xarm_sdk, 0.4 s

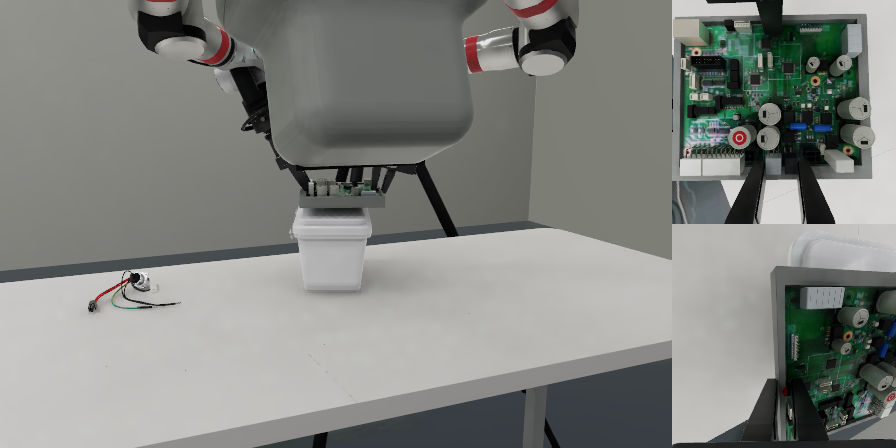R 358 -239 185, 10 24 -97, 35 90 25, 13. L 403 -95 192, -19 -48 -86, -93 36 0, 28. Camera -839 360 382, 90 -38 -20, -39 -92 0
right.set_servo_cartesian([357.7, -238.7, 184.9, 165.2, 0.4, 158.8])
right.set_gripper_position(124)
left.set_servo_cartesian([403.3, -95.4, 192.0, 180.0, -31.1, -111.3])
left.set_gripper_position(274)

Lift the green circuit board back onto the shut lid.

right.set_servo_cartesian([358.1, -237.0, 178.4, 165.3, 0.3, 158.4])
right.set_gripper_position(0)
left.set_servo_cartesian([404.8, -95.8, 185.9, 180.0, -30.8, -111.9])
left.set_gripper_position(0)
